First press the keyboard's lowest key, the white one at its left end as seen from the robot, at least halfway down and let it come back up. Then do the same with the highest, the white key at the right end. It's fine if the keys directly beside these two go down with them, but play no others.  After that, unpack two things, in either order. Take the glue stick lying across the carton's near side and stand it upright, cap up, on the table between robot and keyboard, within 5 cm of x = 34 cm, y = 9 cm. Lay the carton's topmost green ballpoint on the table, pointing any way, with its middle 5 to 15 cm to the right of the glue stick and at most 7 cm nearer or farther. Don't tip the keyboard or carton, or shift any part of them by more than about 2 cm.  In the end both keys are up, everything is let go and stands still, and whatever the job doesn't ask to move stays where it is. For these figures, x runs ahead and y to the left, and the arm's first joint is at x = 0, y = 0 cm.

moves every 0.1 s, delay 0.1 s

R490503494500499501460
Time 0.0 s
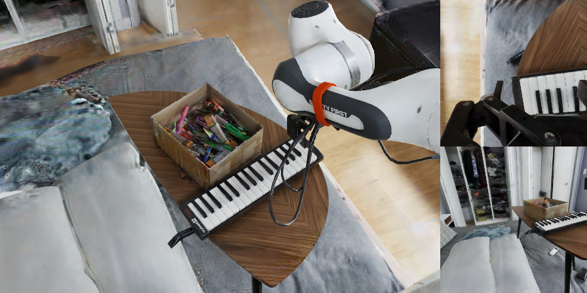C551 R560703418523597495413518455088e593614314

R480506488500498502460
R469509480501497504460
R461510475501497506460
R459510473502497506460
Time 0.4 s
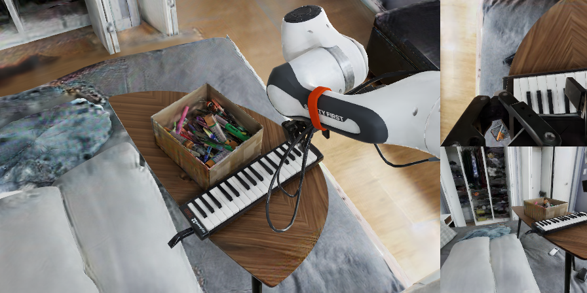C551 R555705416522598495414517452060e593614314

R460509472502498506460
R460509471503498507460
R460509471503498507465
R472506478502499506475
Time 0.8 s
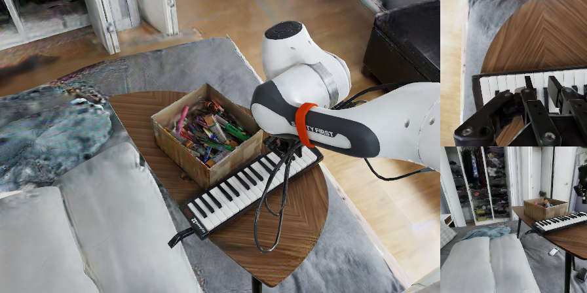C551 R542709408517598496415513448020e593614312

R472506478502499505485
R470507477502499506495
R463509474502499506500
R471507478502500505500
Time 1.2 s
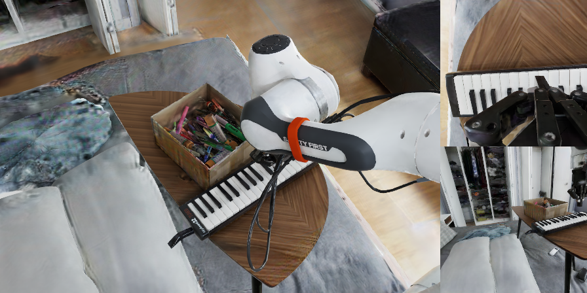C551 R533712402513599497417510446000e593614311

R471507478502500505500
R469508478502499505500
R465510475502499506500
R472507480502500504500
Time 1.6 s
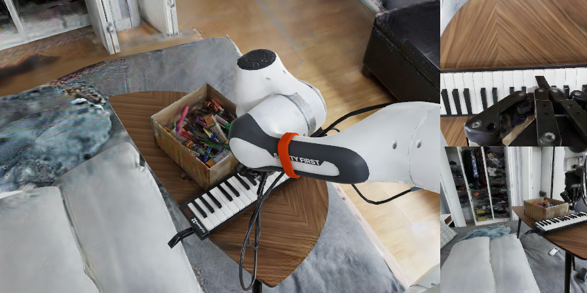C551 R523715396510600498418507444000e593614310

R471509479501500504500
R468510479501500505500
R462513476501499505500
R470511482501500504500
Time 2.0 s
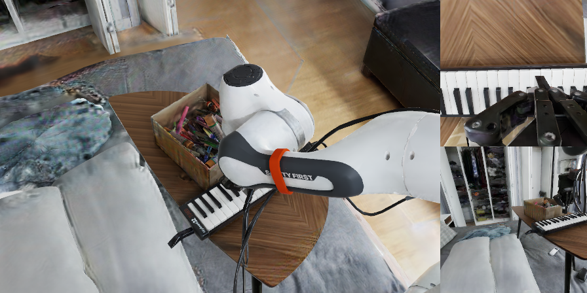C551 R514717390506600500419505442000e592614310

R471512482500500503500
R473511485500501503500
R473511485500501504500
R475510486500501503500
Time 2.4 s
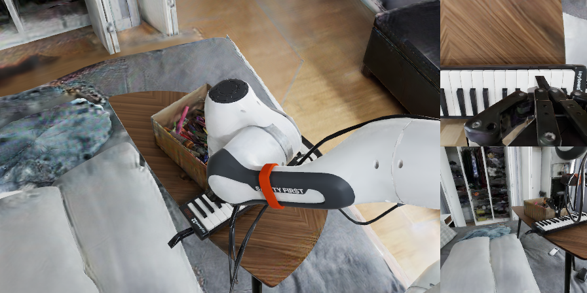C551 R506720384504600500420504440000e591614311

R478508488500501503500
R485505493
R486504494
R487503495
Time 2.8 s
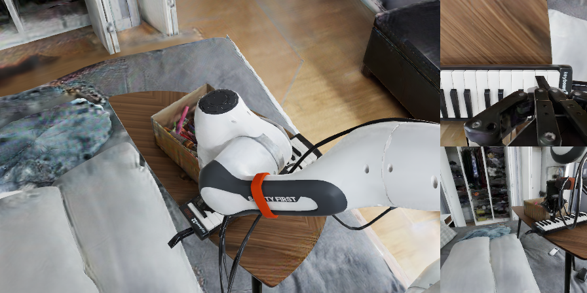C551 R501723381503600500420503439000e589614312

R486503494500501502500
R486504494
R486503494
R486503494500501503500
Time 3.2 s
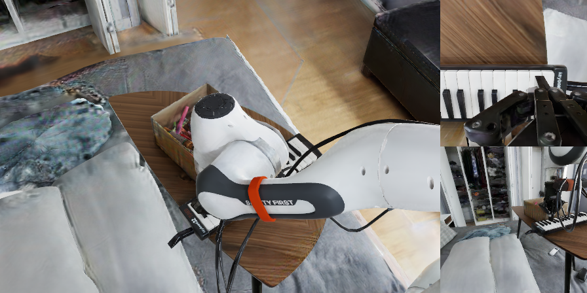C551 R499723380502600501421502439000e589614312

R487502495
R490501497
R492501498
R494501498
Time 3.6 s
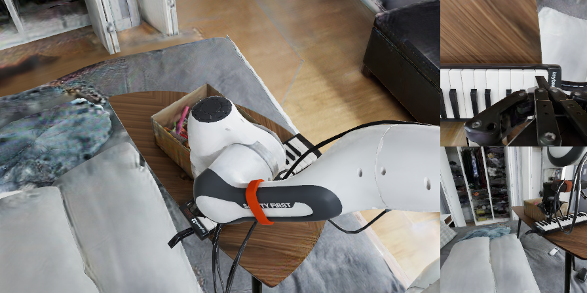C551 R497724379501600501421502439000e588614313

R494501498
R494501498
R495500498
R497500499
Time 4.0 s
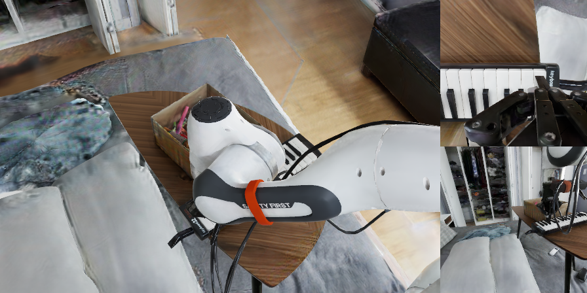C551 R496724378500600501420501439000e588614313

hold
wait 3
R501508502
R501516503
R501516502
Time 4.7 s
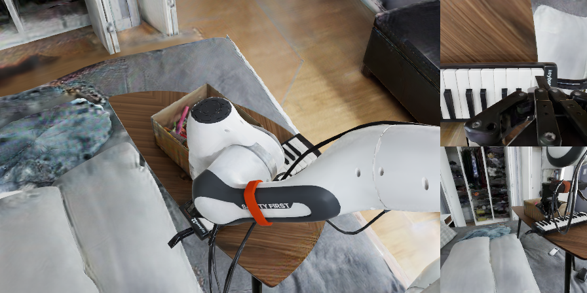C551 R496725378500600501420500440000e587614313

R502518502
R503517502
R503512502
R504512502
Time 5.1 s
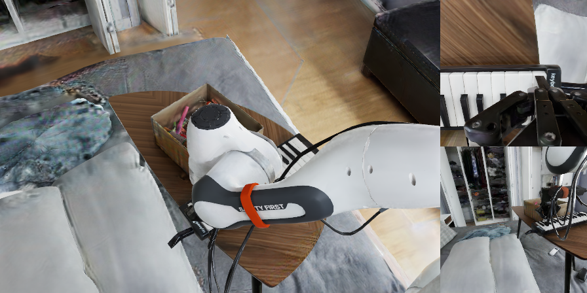C551 R495730379499600500420500440000e585615315

R503510502
R504510502
R504511502
R504511501
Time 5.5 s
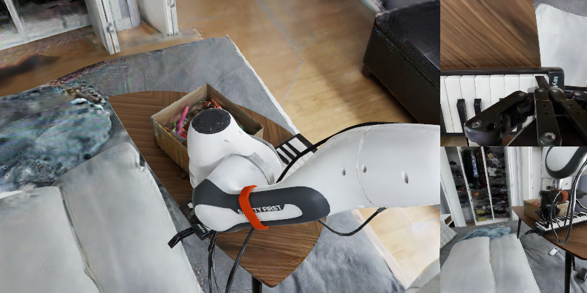C551 R495733379499600500420499440000e584615316

R504511501
R503509501
R504507501
R504505502
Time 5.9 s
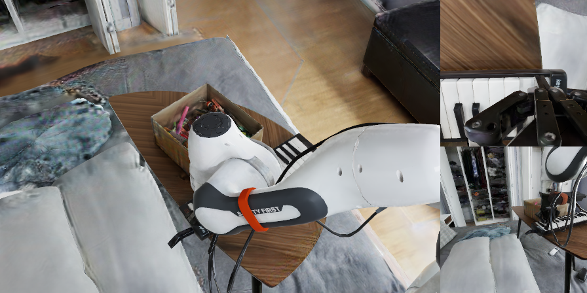C551 R495735379499600500420499440000e584615317

R504504502
R504503502
R504503502
R504503502
R504503502
R504503502
R504503502
R504503501
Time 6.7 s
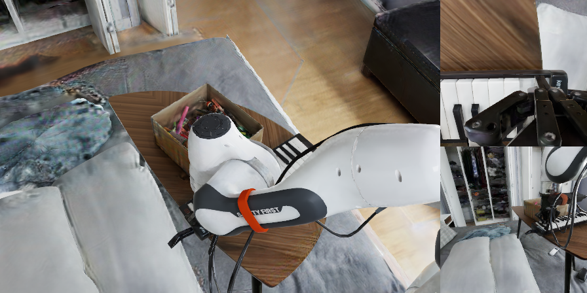C551 R495735379499600500420499440000e584615317

R504490502
R504477502
R514463510
R524450517
R535455525
R541466530
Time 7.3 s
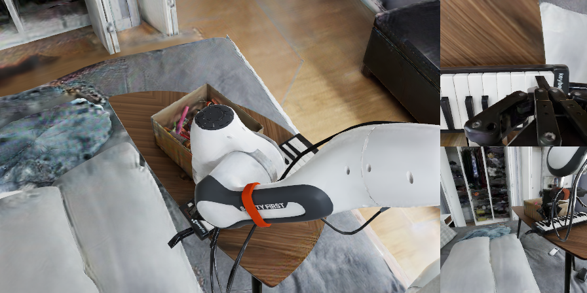C551 R498729381499600501419500441000e586615315

R544478531499497499500
R535487522499497499500
R536491520499496498500
R538491520499496499500
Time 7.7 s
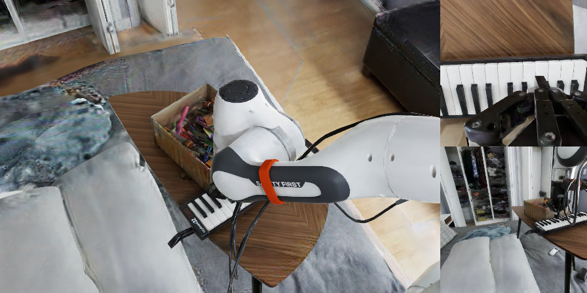C551 R508724391499600501418500442000e590614313

R542490524499496499500
R536489519499497499500
R537489519499497499500
R538489520500497499500
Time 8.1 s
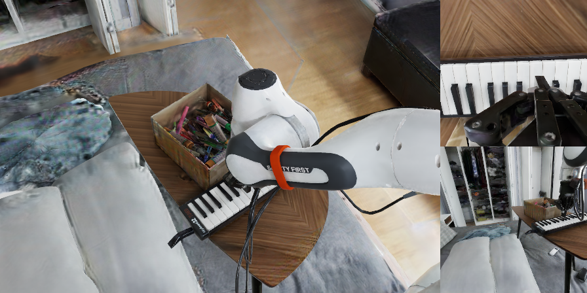C551 R517724398500600501419500442000e591614313

R542490523500496500500
R535490517500496500500
R536491518499497500500
R537492520499497500500
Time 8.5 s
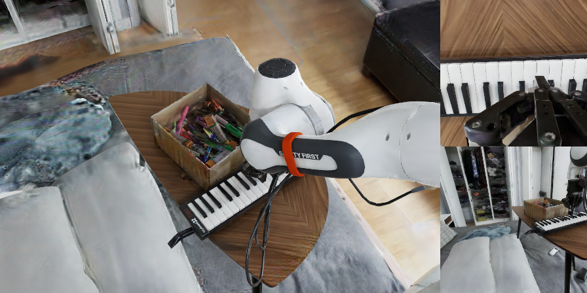C551 R528724406500600501419501442000e592614314

R541493524499497500500
R534493519499496500500
R534495520499496500500
R534496523500496500500
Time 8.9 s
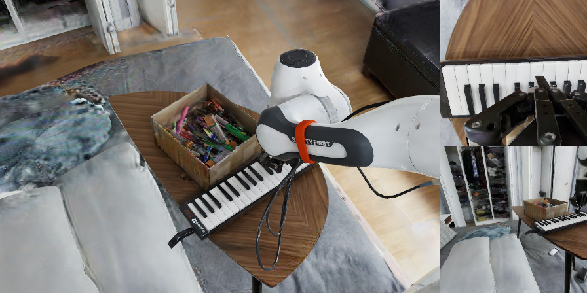C551 R537724412500600501419500442000e593614314

R537497527500497499500
R530497524500497500500
R528498525500497500500
R525498526500496500500
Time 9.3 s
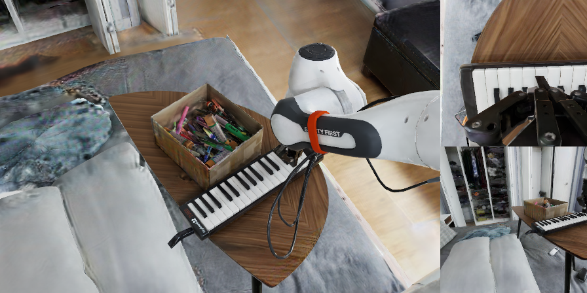C551 R547724417500600501419500442000e594614315

R524497526500496500500
R522497525500497500500
R519497523500497500500
R513496518500497500500
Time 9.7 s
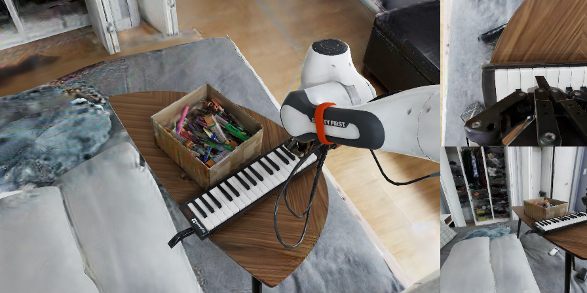C551 R554725423500600500419500442000e593614318

R511495516500496500500
R509495515500496500500
R510494515500497500500
R511495515
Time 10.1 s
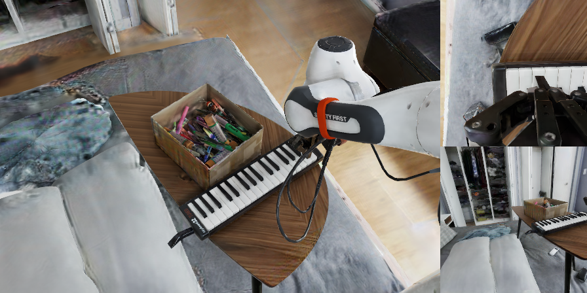C551 R556726425500600500419500442000e593614320

R511495514500497500500
R511495514500497500500
R509495513500497500500
R507494511500497500500
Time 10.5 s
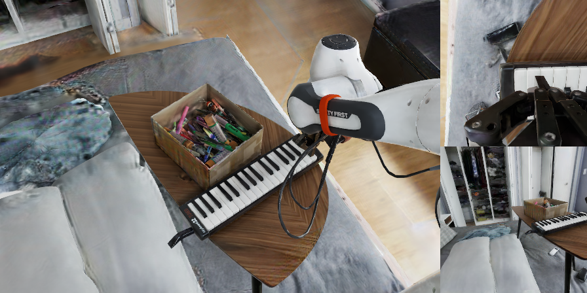C551 R559726427500600500419500442000e593614321

R505494510500497500500
R504494509500497500500
R503493508500497500500
R503493508500497500500
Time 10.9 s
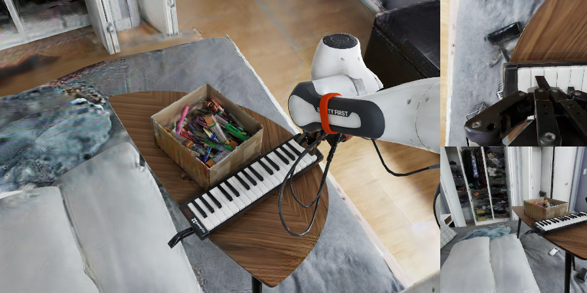C551 R559726428500600500419500442000e593615322

R503494506
R502496503
R502498500
R501499498
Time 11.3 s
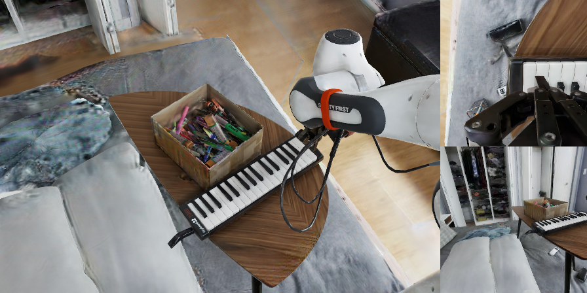C551 R560725430500600501420500440000e593615322

R500500498
R500500498
hold
hold
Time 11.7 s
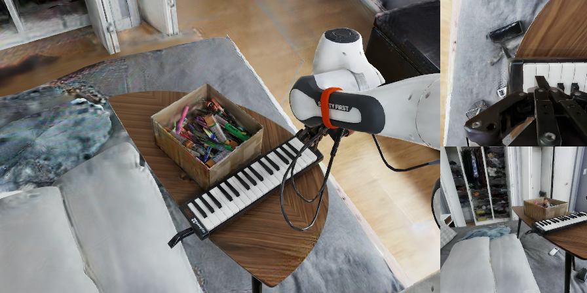C551 R560725430500600500420500440000e592615323

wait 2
R500509499
R500517498
R500517498
R500519499
R500519500
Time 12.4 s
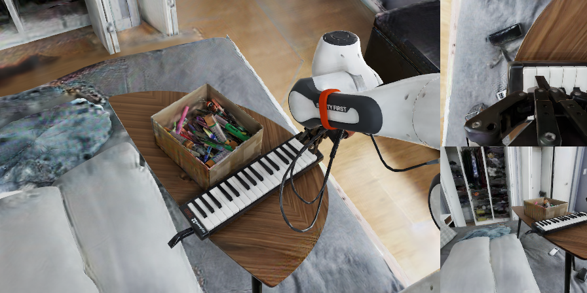C551 R560727429501600498420500440000e592615324

R500515500
R499515499
R499514499503500501500
R499514500503500501500
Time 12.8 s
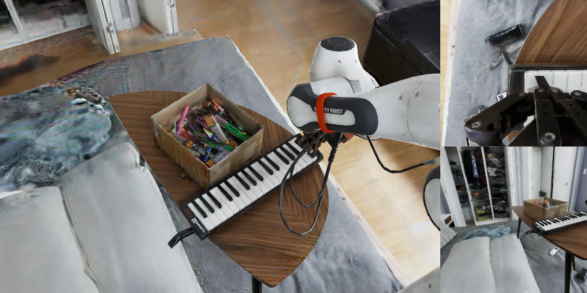C551 R561731429501600498420500440000e591615326

R499514499
R499514499
R499514500
R499513500
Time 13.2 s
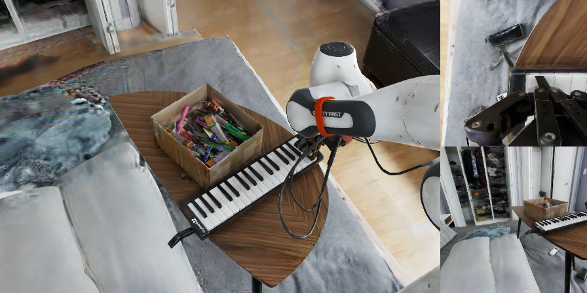C551 R561734429501600499420500440000e590615327

R499511499
R499509499
R499507499
R499507499
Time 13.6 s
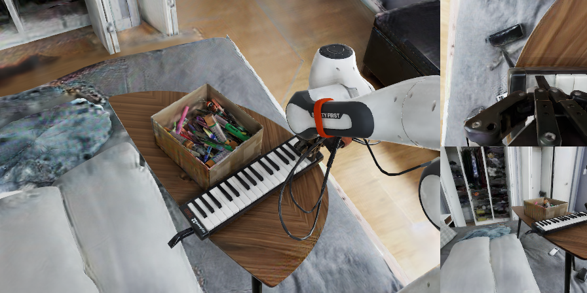C551 R561735429502600499420501440000e590615327

R499507499
R499507499
R499507498
R499507498
R499496498
R499485498
R495467498
R490449498501499501500
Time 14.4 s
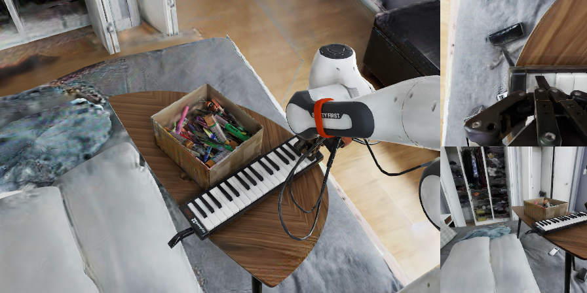C551 R560734430501600500420501440000e590615327

R473443497501497501531
R457444496501495501531
R449454494500495500529
R448465494500496500519
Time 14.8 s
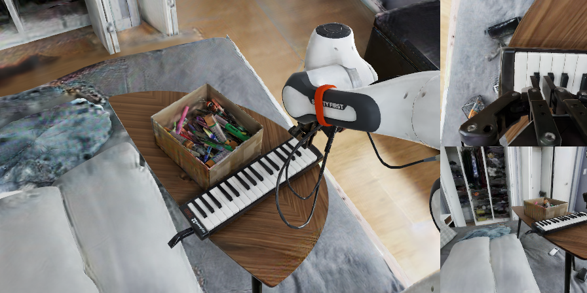C551 R553720430500600501423501436017e592615323

R452473496499497500509
R453479498499498500500
R452483500498498500500
R451486500498498500500
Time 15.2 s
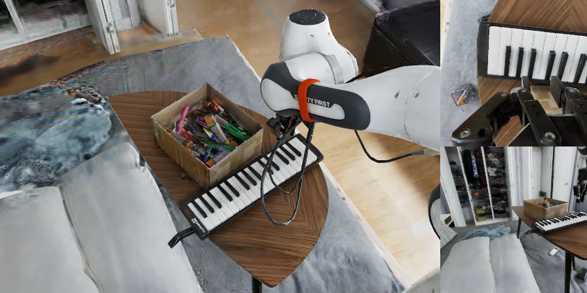C551 R540712429501600502428502431031e590615323

R448490500498498501500
R446493500498498501500
R447495500498498501500
R450498500498499501500
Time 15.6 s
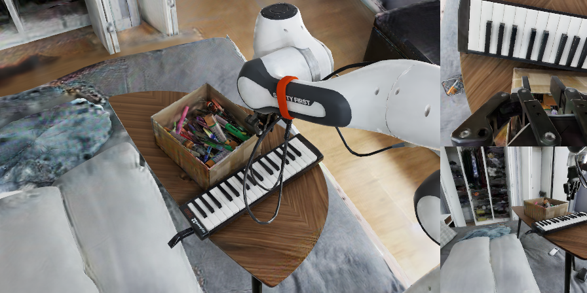C551 R525709429501600503433503426031e585616327

R455499500497499501500
R462500499
R468499499497501501500
R472498499498501502500
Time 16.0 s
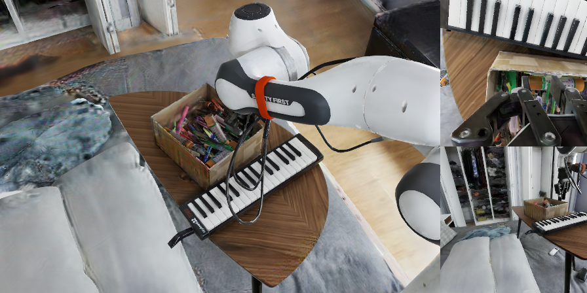C551 R515710430502600502435503424031e581617331

R479497498498502502500
R482496497498502502500
R483496496498502502500
R482497496498502502500
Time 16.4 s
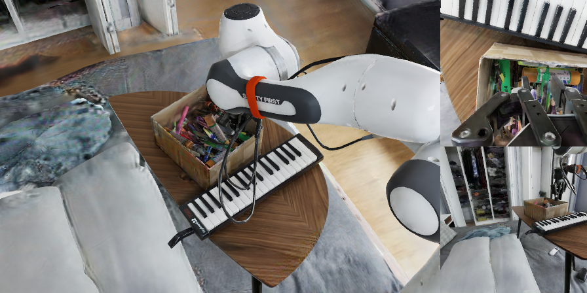C551 R511710430502600503437503423031e579618333

R481497495498502501500
R481497495497502501500
R482497496497502501500
R485497496498503501500
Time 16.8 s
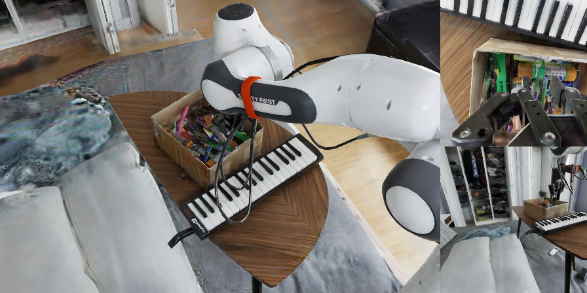C551 R508711430502600502438503422031e578618334

R488497497498503502500
R491497496498503502500
R492496496498503502500
R492496496498503502500
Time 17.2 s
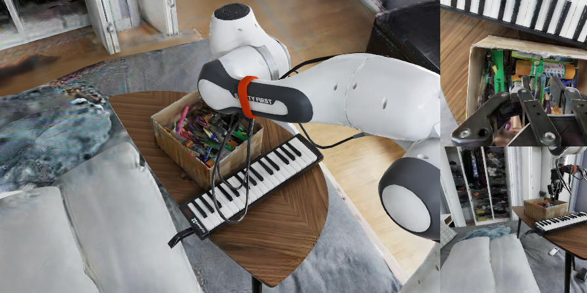C551 R507711430502600502438503421031e577619335

R492496496498503502500
R493497496498503501500
R495498497
R497499498
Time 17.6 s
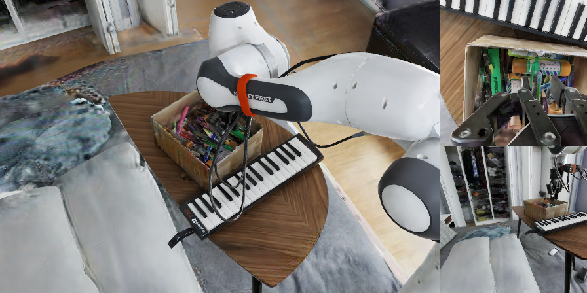C551 R505710430500600501437501423031e577619335

hold
hold
hold
hold
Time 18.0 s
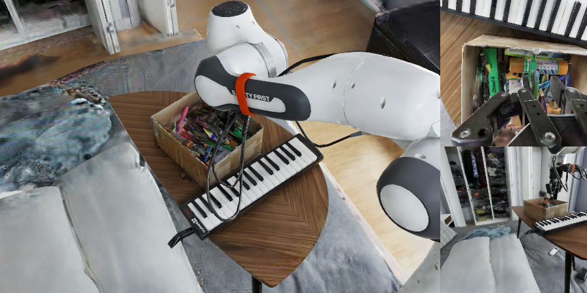C551 R505710429500600500436500423031e576619336

hold
R503510498
R505520496
R505519496
R505523496
R505523497
R504520497
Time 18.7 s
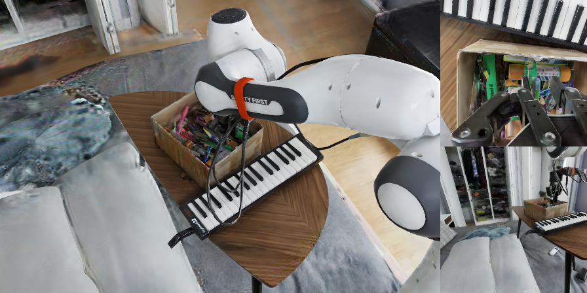C551 R505715428502600498436500423031e576619337

R504519498
R503517499503500502500
R503515499503500502500
R503512499
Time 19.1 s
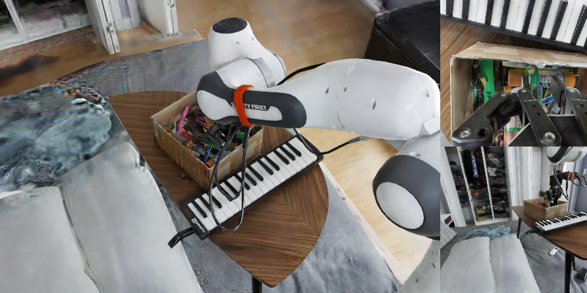C551 R506719428501600499436500423031e576619337

R503511499
R502511500
R502512500
R502514500
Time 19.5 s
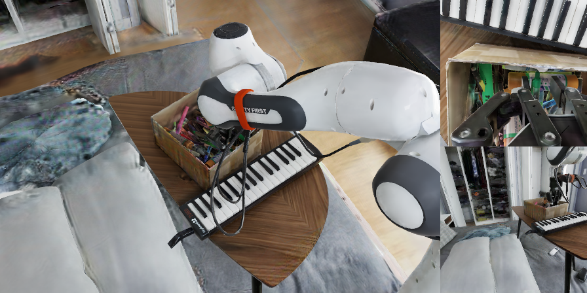C551 R506722427501600499436500423031e576620337

R502511500
R502508500
R502505500
R502504500
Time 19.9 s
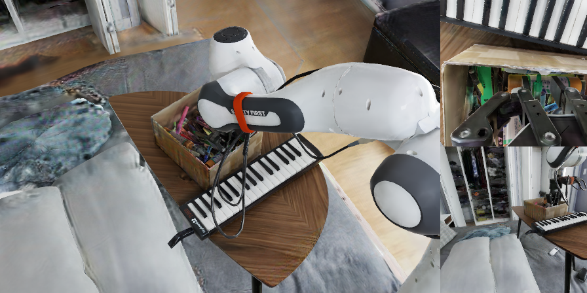C551 R506724427501600499436500423031e575620338

R502503500
R503503499
R503501499
R503499499
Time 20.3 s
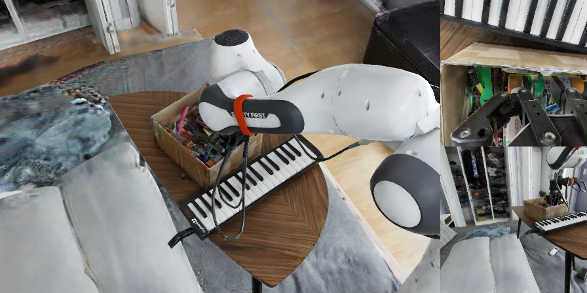C551 R506725428500600500436500423031e575620338

R503497498
R503497498
R502497499
R501498500
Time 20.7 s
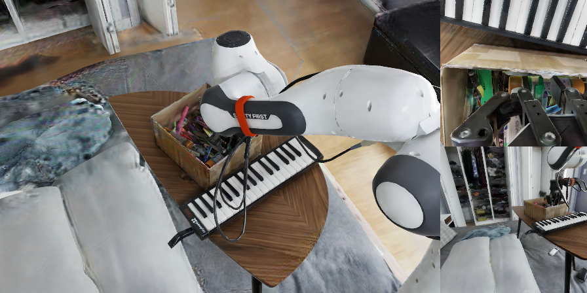C551 R506725428500600501436500424031e576619337

hold
hold
hold
hold
R500501500499500499469
